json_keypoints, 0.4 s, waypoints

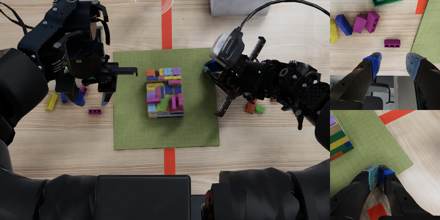R 317 -77 13, 41 67 -62, 85 -53 0, 0. L 249 132 38, -33 1 -94, -3 -100 0, 33. Camera -15 -2 849, 29 1 -96, -3 -100 -1
{"right": {"points": [267.9, -157.3, 87.6, 309.0, -71.9, 13.3, 326.0, -82.4, 13.2]}, "left": {"points": [289.0, 130.3, 151.5, 248.6, 105.4, 38.2, 250.1, 158.0, 38.3]}}

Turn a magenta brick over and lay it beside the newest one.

{"right": {"points": [268.4, -156.7, 88.6, 310.0, -70.8, 15.1, 327.0, -81.4, 15.1]}, "left": {"points": [287.3, 131.5, 126.3, 246.0, 106.1, 13.3, 247.3, 159.6, 13.5]}}
